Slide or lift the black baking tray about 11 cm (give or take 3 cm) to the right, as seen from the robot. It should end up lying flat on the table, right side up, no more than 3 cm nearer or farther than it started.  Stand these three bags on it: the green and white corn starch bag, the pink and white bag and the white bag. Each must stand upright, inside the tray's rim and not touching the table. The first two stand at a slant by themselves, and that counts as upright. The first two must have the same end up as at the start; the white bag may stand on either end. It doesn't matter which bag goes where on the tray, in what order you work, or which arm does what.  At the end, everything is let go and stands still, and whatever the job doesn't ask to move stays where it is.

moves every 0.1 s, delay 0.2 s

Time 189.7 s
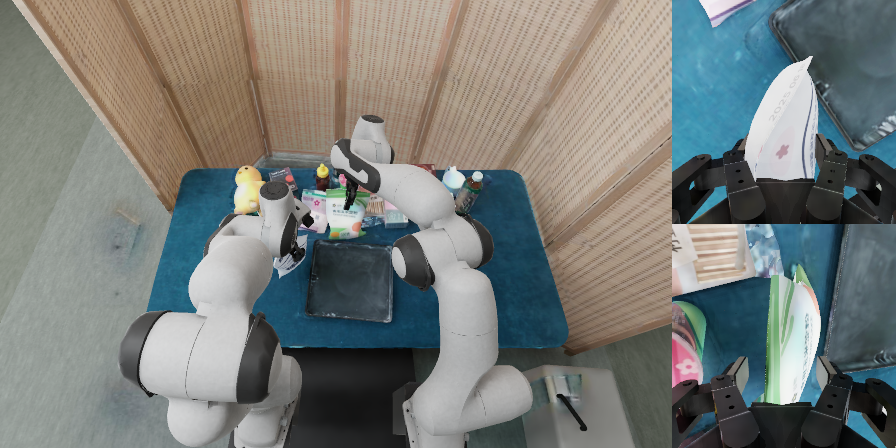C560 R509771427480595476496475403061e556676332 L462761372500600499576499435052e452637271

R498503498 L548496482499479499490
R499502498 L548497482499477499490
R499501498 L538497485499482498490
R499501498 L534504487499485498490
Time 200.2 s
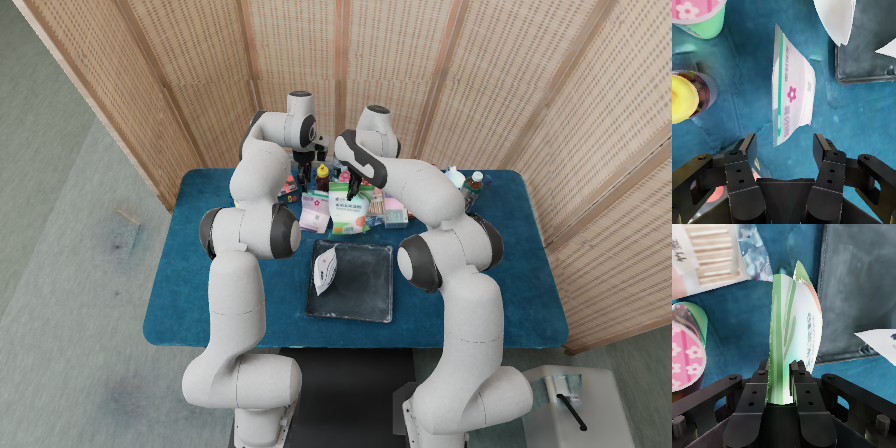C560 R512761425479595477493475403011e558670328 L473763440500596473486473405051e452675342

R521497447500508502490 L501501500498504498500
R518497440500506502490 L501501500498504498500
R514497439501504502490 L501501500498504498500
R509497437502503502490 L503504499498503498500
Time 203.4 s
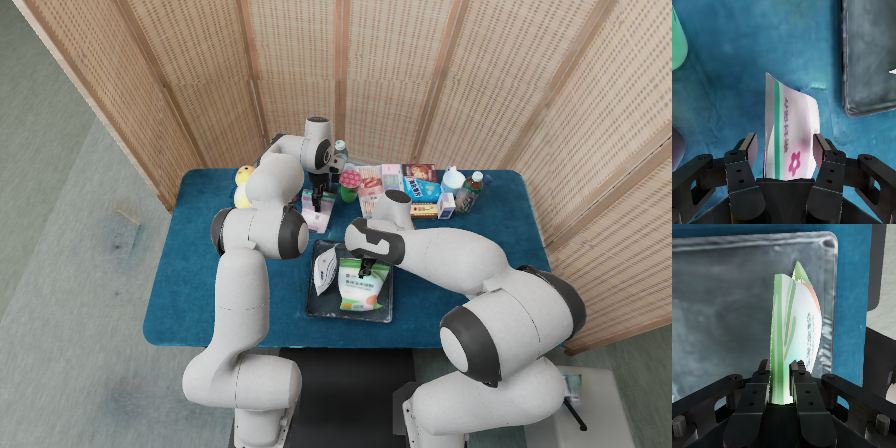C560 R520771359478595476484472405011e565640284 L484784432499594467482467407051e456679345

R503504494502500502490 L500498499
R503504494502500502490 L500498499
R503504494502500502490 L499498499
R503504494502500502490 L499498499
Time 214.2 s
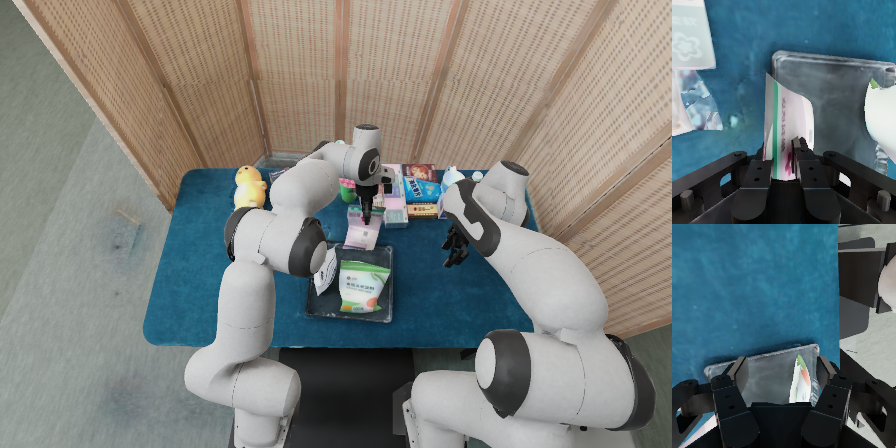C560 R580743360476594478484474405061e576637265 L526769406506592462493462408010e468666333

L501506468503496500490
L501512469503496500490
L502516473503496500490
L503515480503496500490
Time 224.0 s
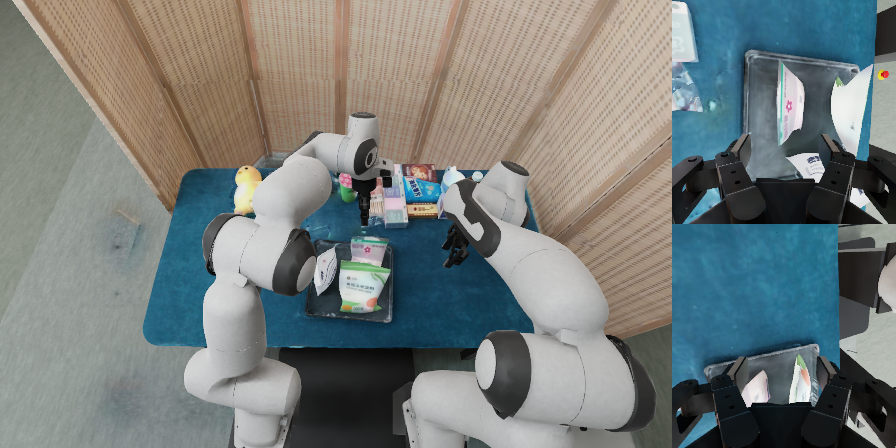C560 R580743360476594478484474405061e576637265 L522749397507593464497464407061e463653319

done
